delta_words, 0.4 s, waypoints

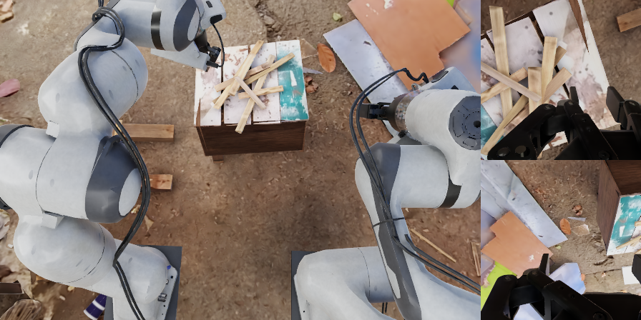R 313 763 369, 3 88 48, -100 0 5, 88. L -114 924 585, 7 100 -3, -93 7 37, 36. Camera 1402, 0 95 32, 100 1 0

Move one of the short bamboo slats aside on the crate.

R right 0 close 1 L right 112 down 9 away 39 tipnear 3 cw 3 close 1
